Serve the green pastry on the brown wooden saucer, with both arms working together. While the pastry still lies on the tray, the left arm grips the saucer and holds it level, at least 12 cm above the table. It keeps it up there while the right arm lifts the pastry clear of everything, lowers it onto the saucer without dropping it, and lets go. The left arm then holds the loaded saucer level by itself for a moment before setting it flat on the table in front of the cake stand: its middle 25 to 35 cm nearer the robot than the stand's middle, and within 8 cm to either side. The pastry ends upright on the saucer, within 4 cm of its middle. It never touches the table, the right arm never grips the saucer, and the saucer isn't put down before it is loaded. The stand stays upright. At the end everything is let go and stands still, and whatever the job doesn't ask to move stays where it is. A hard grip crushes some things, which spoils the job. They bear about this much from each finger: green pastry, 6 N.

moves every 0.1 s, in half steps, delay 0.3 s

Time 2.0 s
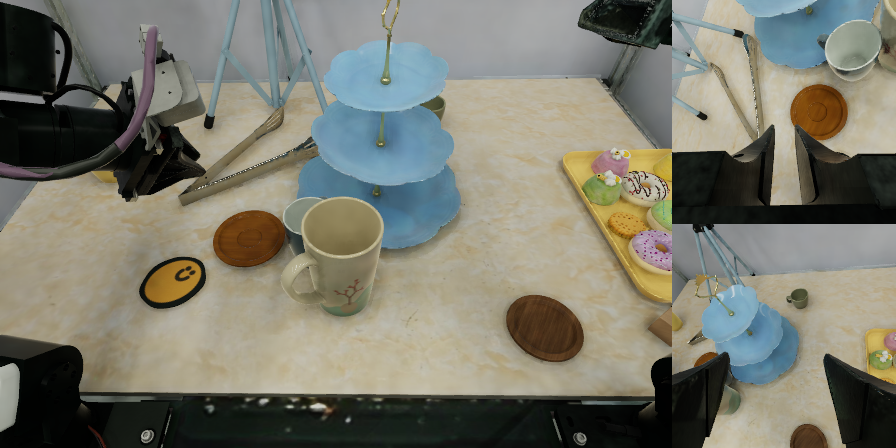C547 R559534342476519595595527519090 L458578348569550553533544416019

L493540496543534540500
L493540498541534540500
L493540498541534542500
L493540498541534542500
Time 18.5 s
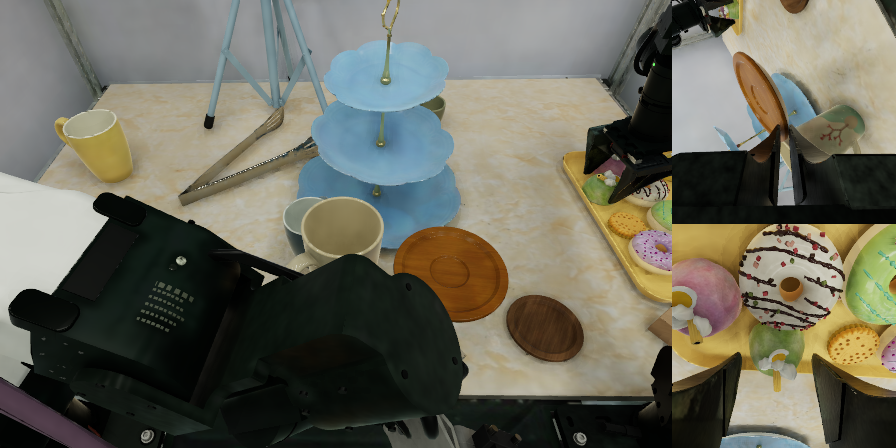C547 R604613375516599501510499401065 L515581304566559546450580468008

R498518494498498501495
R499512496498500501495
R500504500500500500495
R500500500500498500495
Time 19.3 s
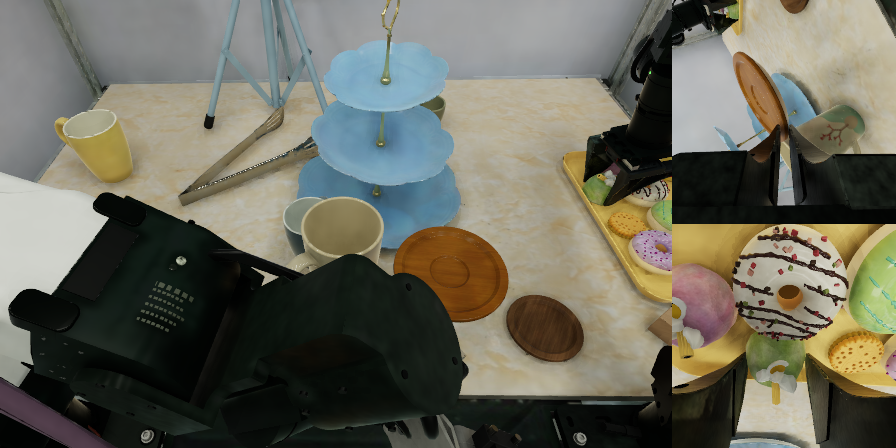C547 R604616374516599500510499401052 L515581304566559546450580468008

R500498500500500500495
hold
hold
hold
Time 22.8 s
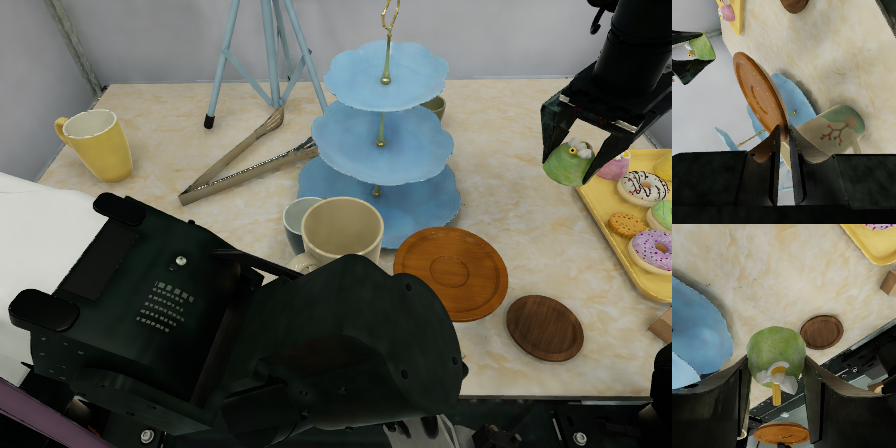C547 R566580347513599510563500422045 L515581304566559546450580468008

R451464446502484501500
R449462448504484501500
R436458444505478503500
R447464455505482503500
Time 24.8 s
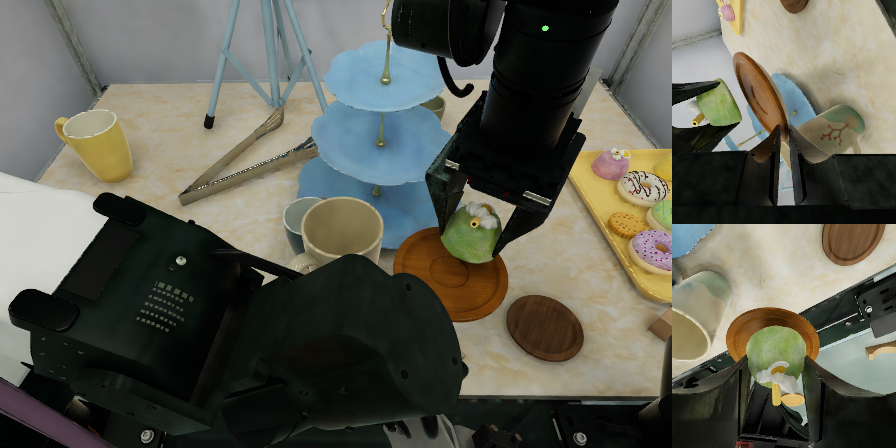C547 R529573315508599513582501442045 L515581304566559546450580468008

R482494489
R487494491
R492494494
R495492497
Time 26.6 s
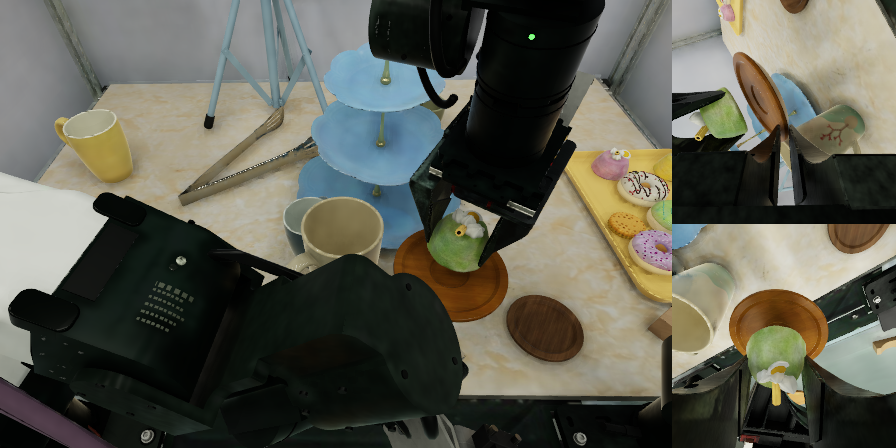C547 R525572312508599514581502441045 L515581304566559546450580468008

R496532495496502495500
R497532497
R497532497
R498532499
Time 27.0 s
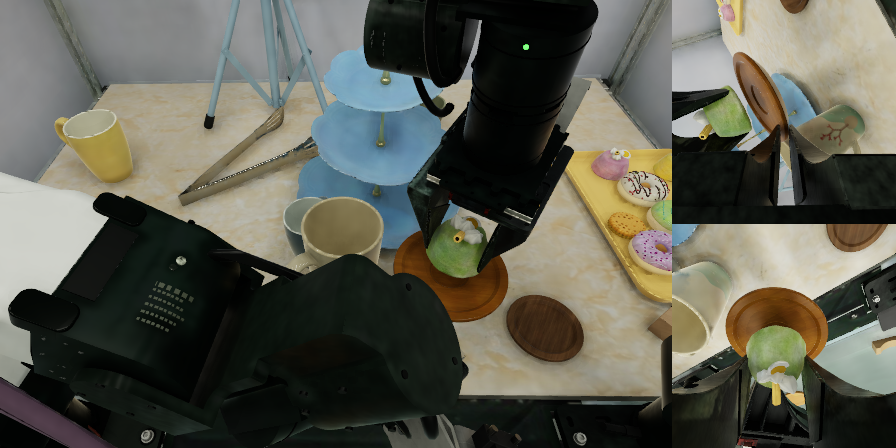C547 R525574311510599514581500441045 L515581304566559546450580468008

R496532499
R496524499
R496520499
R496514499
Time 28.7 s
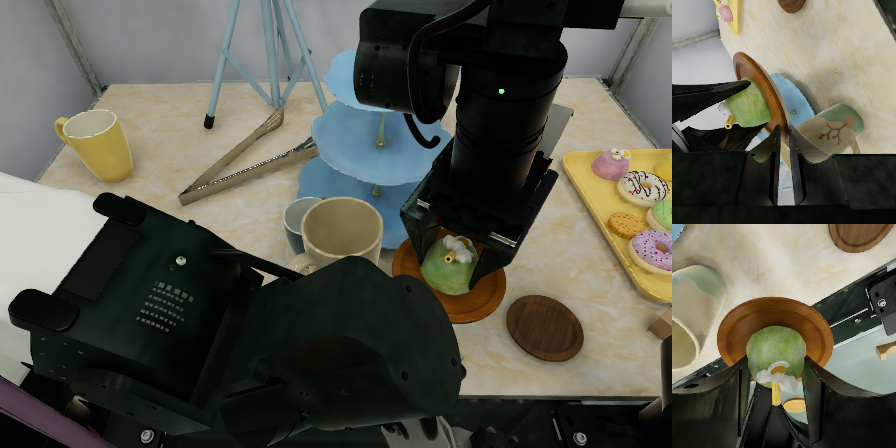C547 R525580311511598513580499440045 L515581304565560546449580468008

R504498499 L501496502
R503498497 L501496502
R503498497 L501496502
R504498499 L501496502
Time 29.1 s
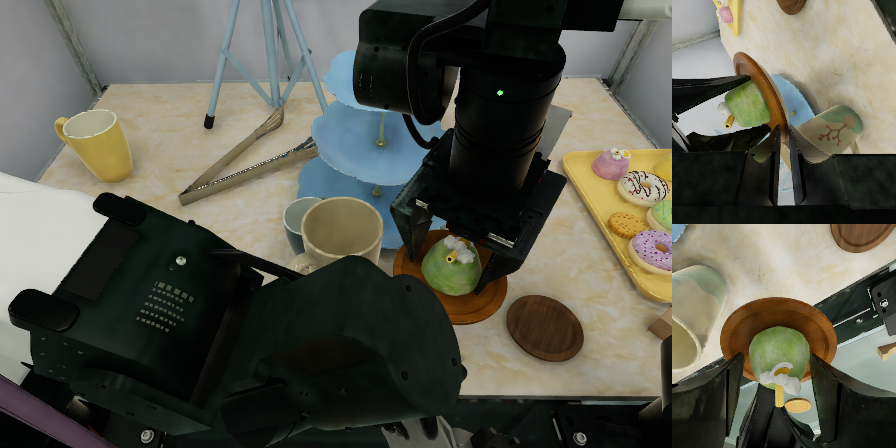C547 R524580311511599513580499440062 L515581303565560546449580468008

R504486499 L501496502
R504474499 L501496502
R502456499502498506500
R500440500506498513500
R496426507511500524500 L499504498
R496412514515498531500 L499506496
R494412531517498530500 L499506496
R494420543516498527500 L499506496
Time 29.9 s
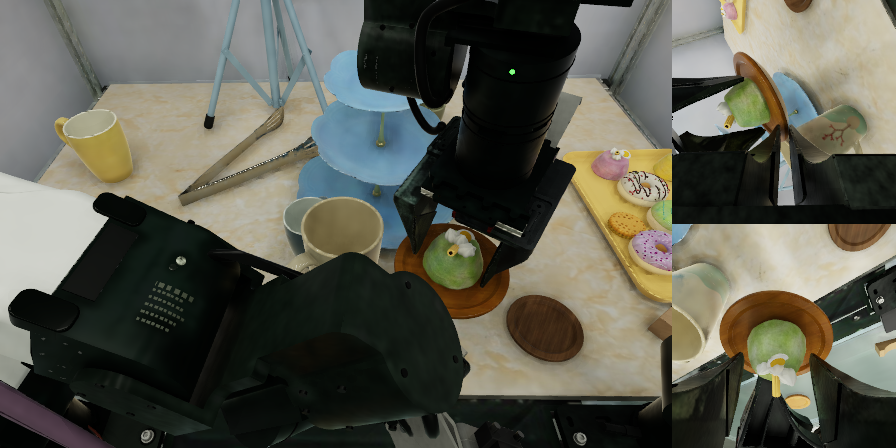C547 R525576311509599514580501440062 L516580304566558547451581468008

R493442546513498517500 L499506496
R493460540510496512500 L499506496
R491474526506494507500 L499506498
R492484517504496505500 L499504498
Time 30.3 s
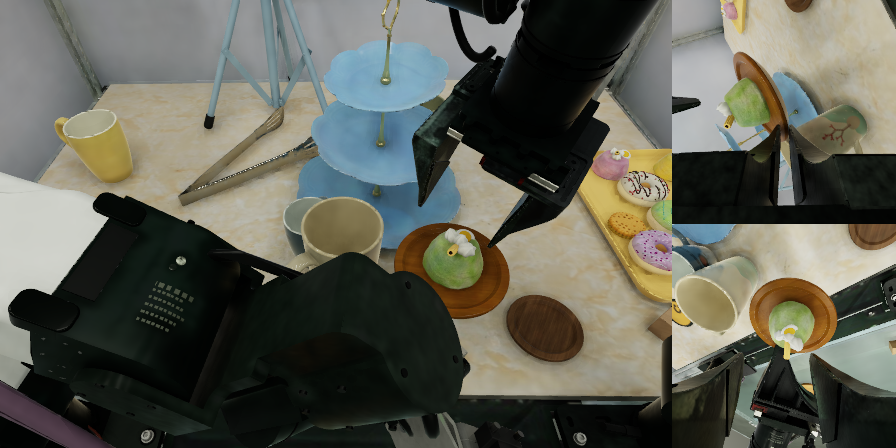C547 R524564315495597522578518440062 L516580304566558547451581468008

R491488513504496505500 L499504498
R491490511 L499504498
R491492511 L499504498
R491492511
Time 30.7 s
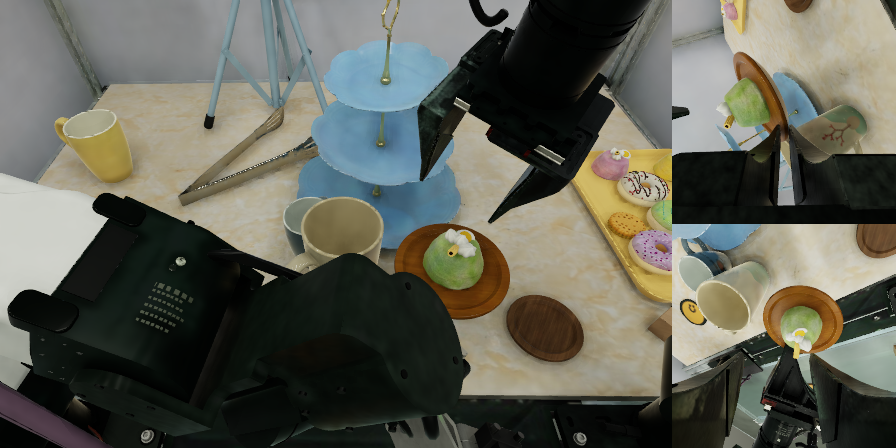C547 R525561317492597524578521441062 L516580304566558547451581468008

R492492509
R491492505
R491496505
R492500502
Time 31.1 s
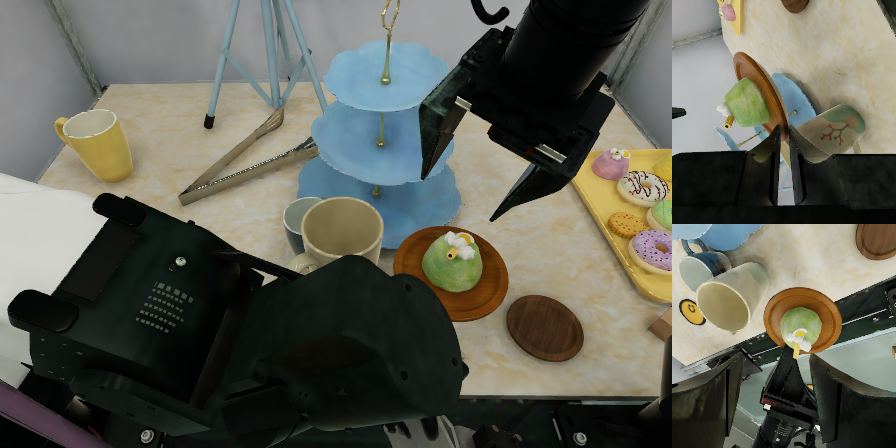C547 R525560318492597525579521442062 L515581304566559547450580468008

R494502502
R494502502
R494502502
R496500501
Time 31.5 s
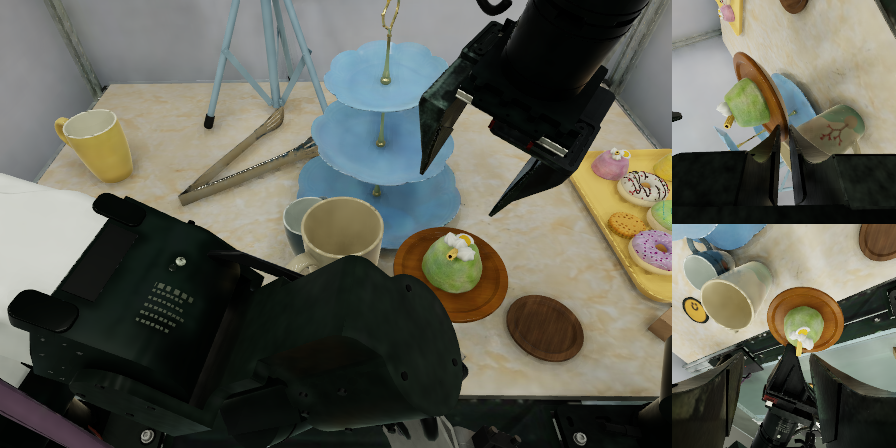C547 R525559318491596525579522443062 L515581304566560546450580468008

hold
hold
hold
hold
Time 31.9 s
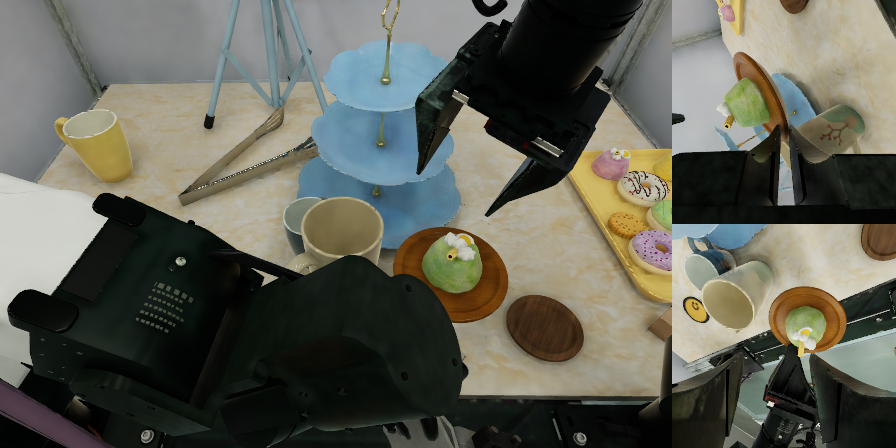C547 R524560318491596525579522443062 L515581304566559546450580468008

hold
L500512500
L499524498
L499548496499500502493
L498570494
L494598493
L491614492497500505493
L494586493
L498578494
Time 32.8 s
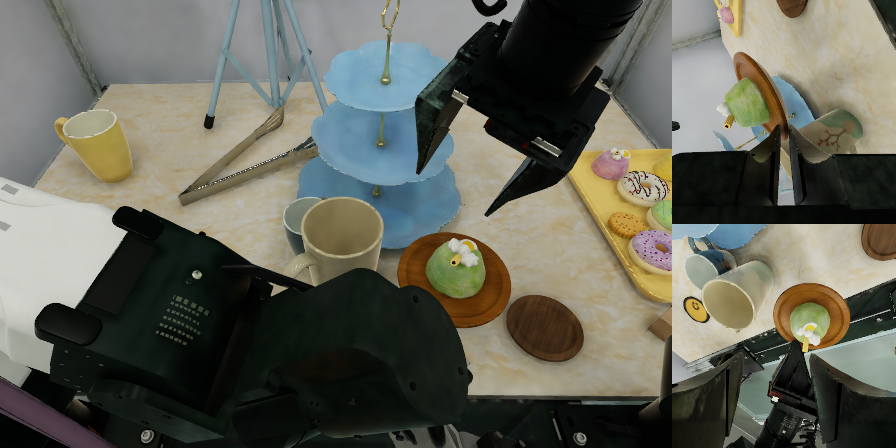C547 R524560318491596525579522443062 L516585303565560546449580468008

L500570494495500491493
L496564495496500493493
L493568496
L493556498496500495493
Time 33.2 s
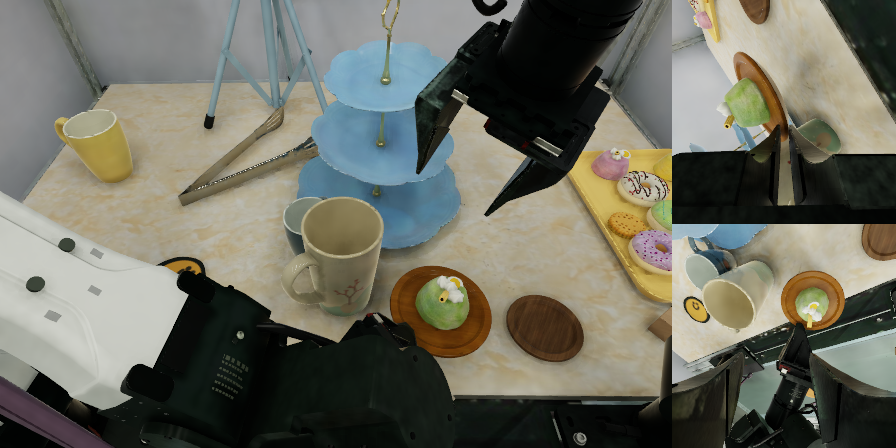C547 R524560318491596525579523443062 L516597303563562546446578469008

L495552497496498493493
L491550498
L489544499496498499493
L487538500494498502493
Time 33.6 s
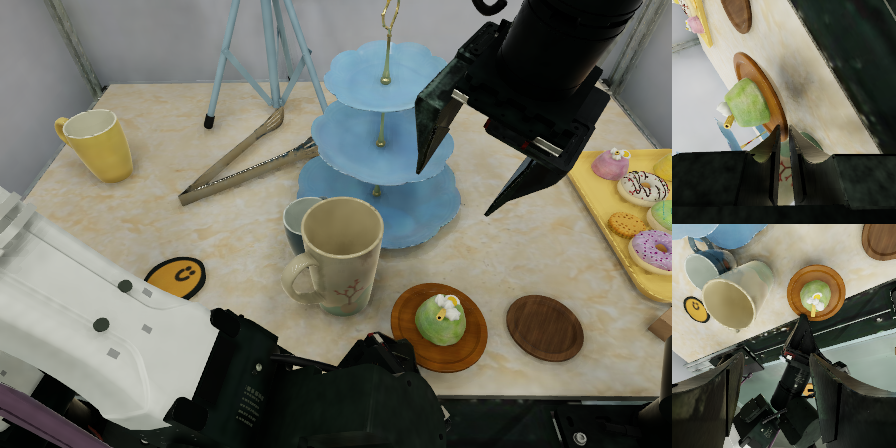C547 R524560318491596525579523443062 L516605303564562546447578468008

L485532500492498502493
L484534501492498507493
L484534501492498507493
L484534503492498509493
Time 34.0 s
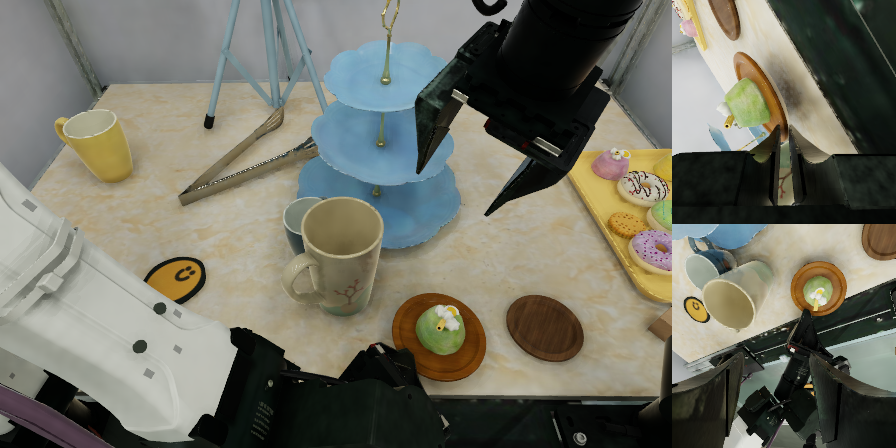C547 R524560318491596525579523443062 L517610302564562545446578468008

L485532504492498509493
L485530506494498508493
L485524506494496508493
L485522506495496506493
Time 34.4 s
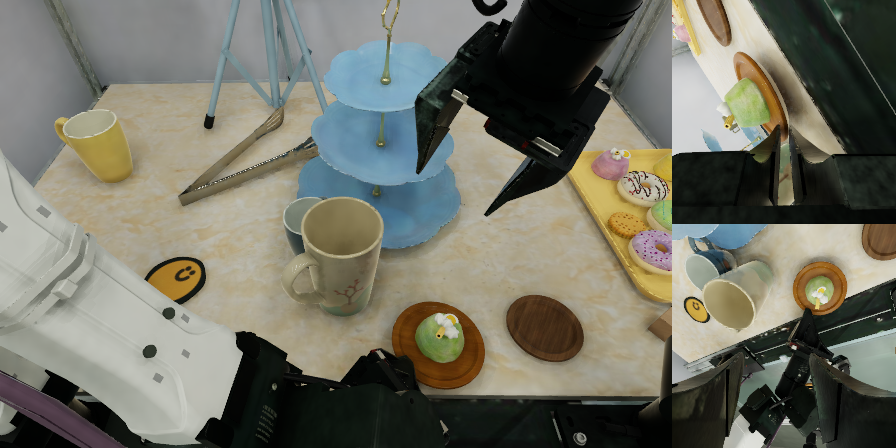C547 R524560318491596525579523442062 L517612301563565543445576466008

L487516506497496505493
L490514507
L490514507
L490512507
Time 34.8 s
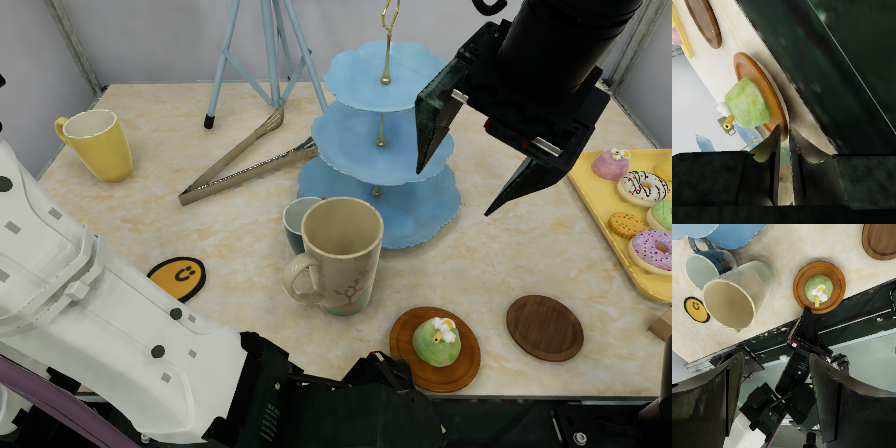C547 R524560318491596525579523442062 L516614301562567542443575465008

L490510507
L491508505
L491508505
L492508502
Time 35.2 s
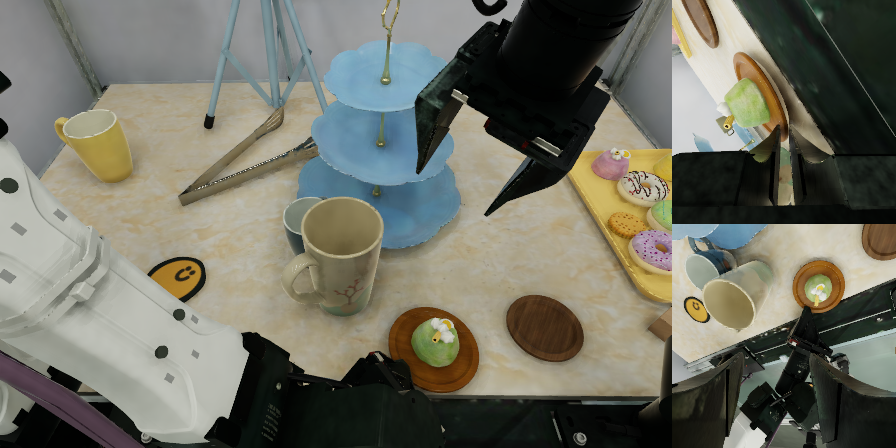C547 R524560318491596525579523442062 L516615301561567542443574465008

L492508500
L492508500
L492508500
L492508500
L492508500
L494506500
L494506500
L494506500
L494506500
L494506500
L494506500499500502516
L494506500499500502516
L494506500499500502515
L502498499
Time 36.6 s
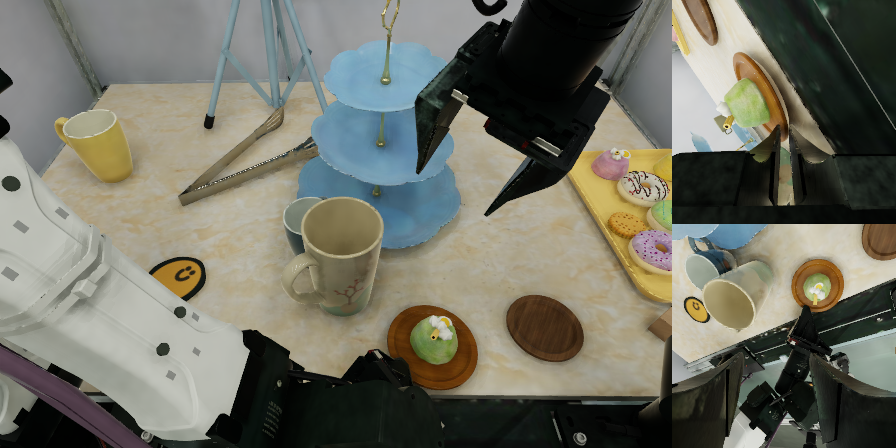C547 R524560318491596525579523442062 L516615302561567542444574464008

hold
hold
hold
L492498494497502505500
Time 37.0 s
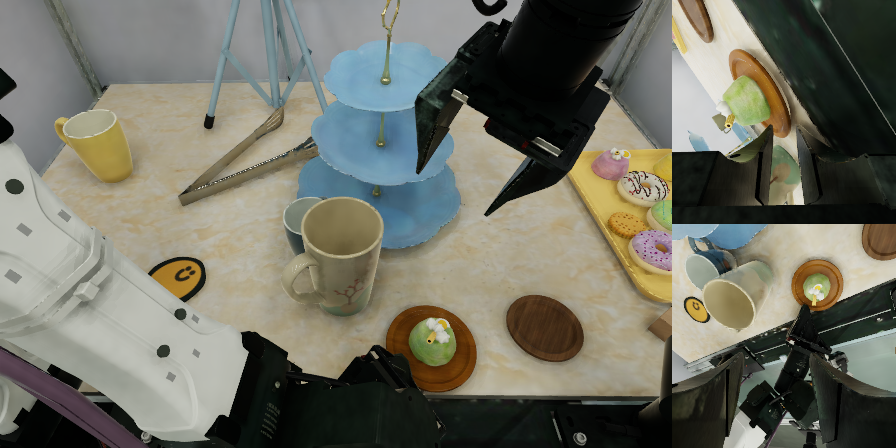C547 R524560318491596525579523442062 L515615302560567543444574463022

L485496490496502507500
L479478485495502510500
L475462480493502510500
L479432479492502509500
L491400478494502502500
L508380477496502495500
L515374479497502490500
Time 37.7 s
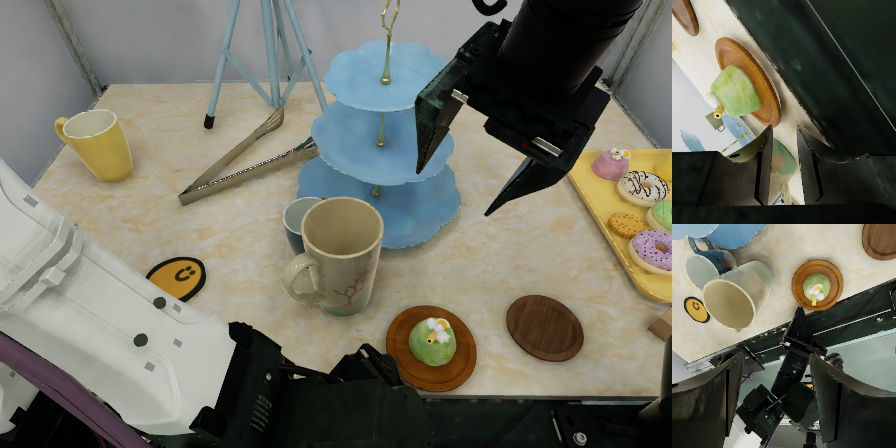C547 R524560318491596525579523442062 L510615302555573542438569461023

L510398483498502492500
L505422488
L507444490
L516454489502502491500
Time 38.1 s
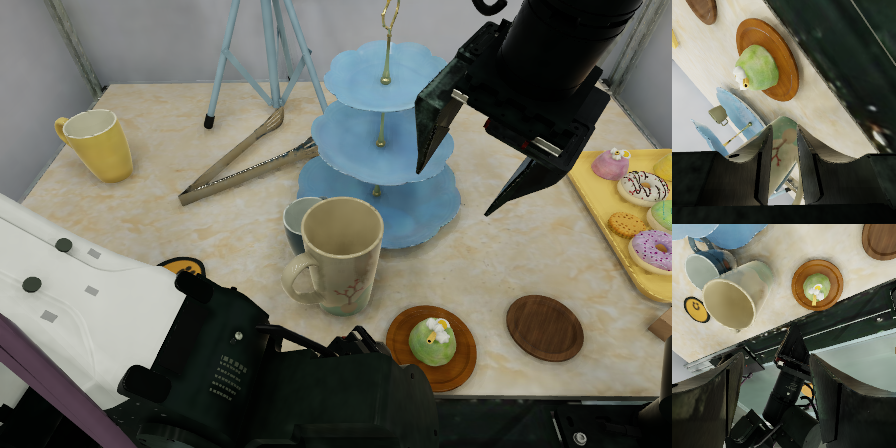C547 R524560318491596525579523442062 L508603300553575539437566459023

L523454487500504487500
L532452487501504483500
L534450488501504481500
L536450487500504479500
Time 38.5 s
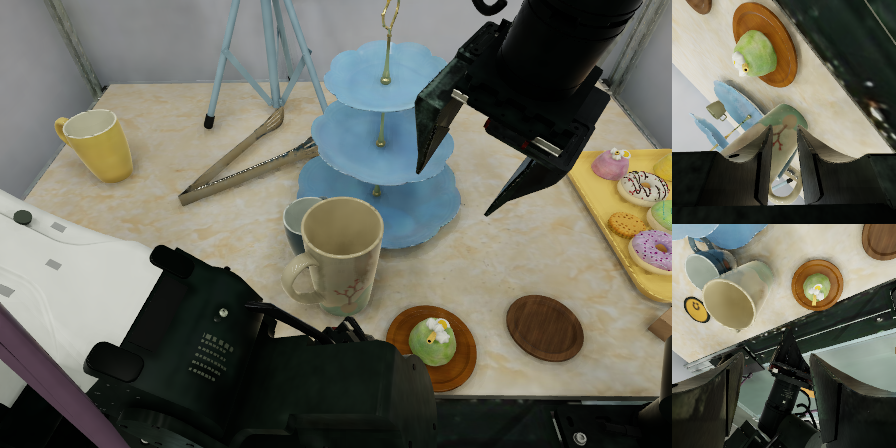C547 R524560318491596525579523442062 L505601300548578540433562459023

L533454490501502481500
L524466495502502485500
L515480500502500491500
L507492504
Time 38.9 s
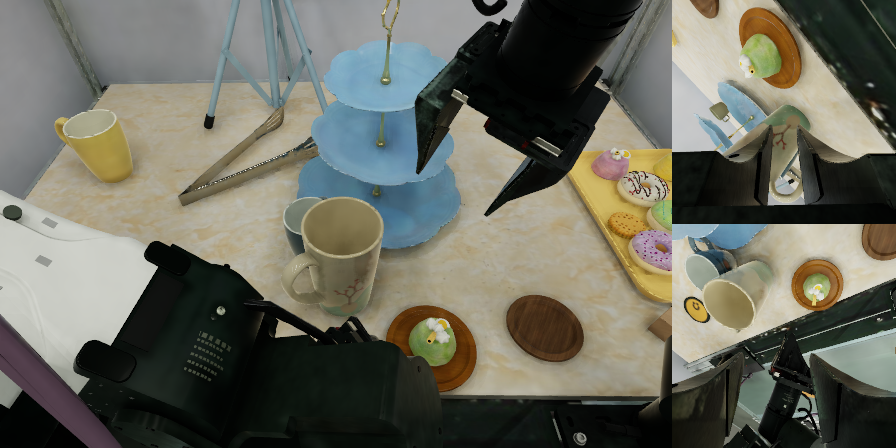C547 R524560318491596525579523442062 L507598299551577539434563459023

L505496503
L505498503
L503498503
hold
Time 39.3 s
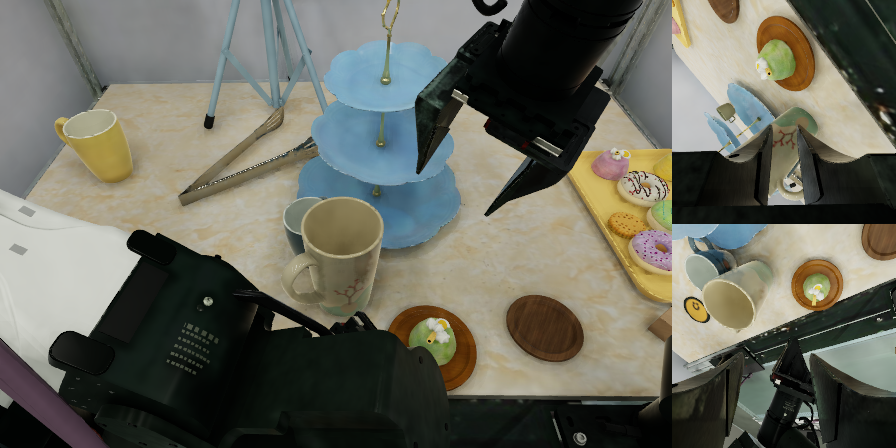C547 R524560318491596525579523442062 L509595298554575538437566459023

hold
hold
hold
hold
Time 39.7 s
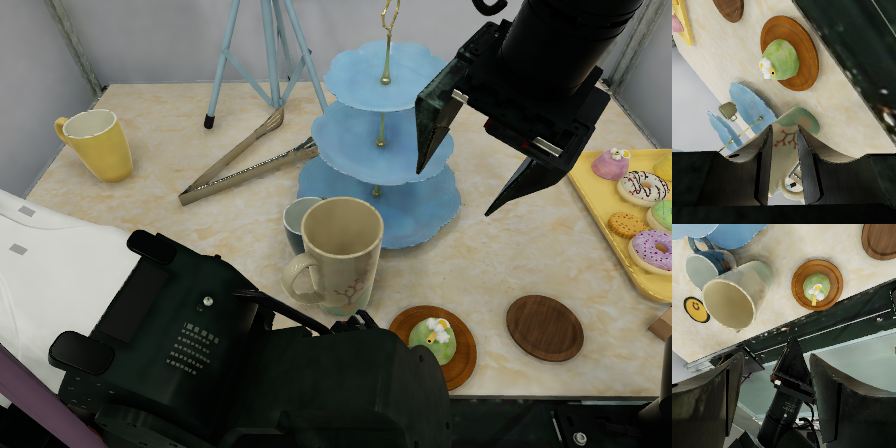C547 R524560318491596525579523442062 L509594298555574539438567459023

hold
hold
hold
hold
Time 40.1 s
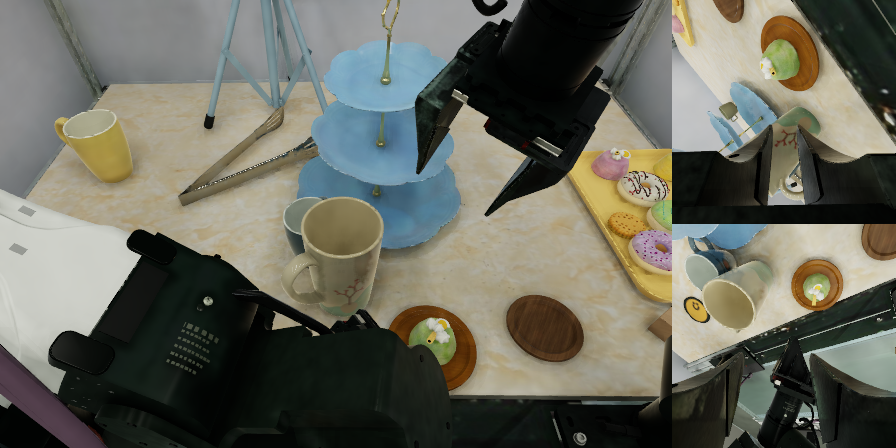C547 R524560318491596525579523442062 L509594298555574539438567460023

hold
hold
hold
hold
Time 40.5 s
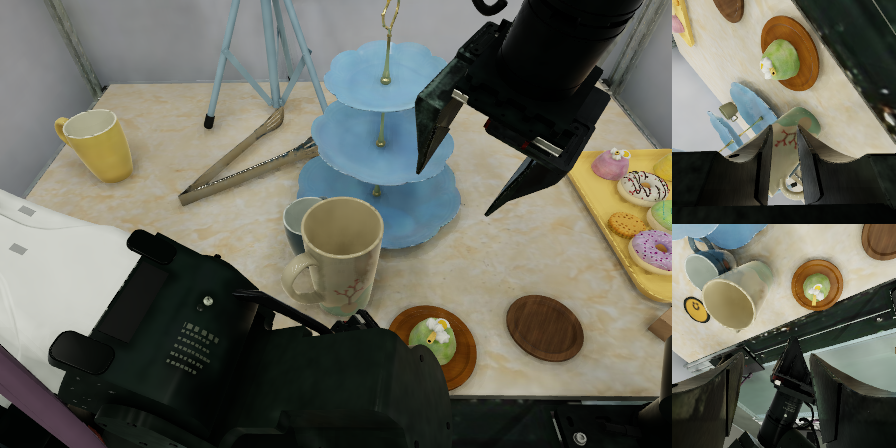C547 R524560318491596525579523442062 L509594298555574539438567460023

hold
hold
hold
hold
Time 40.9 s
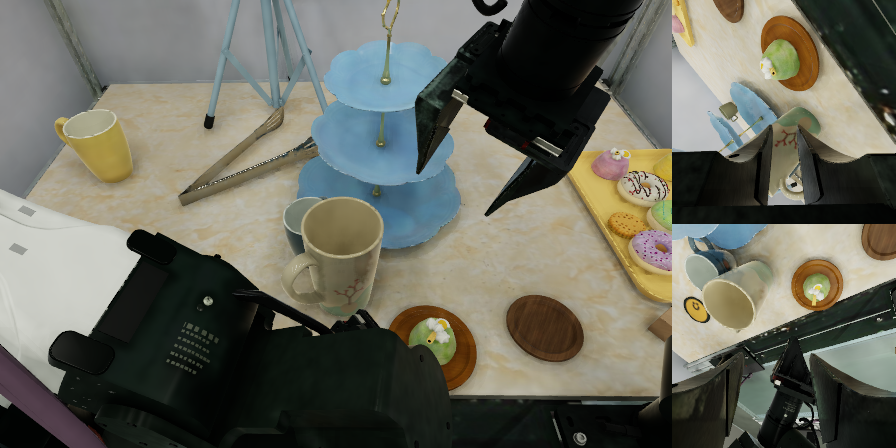C547 R524560318491596525579523442062 L509594298555574539438567460023

done
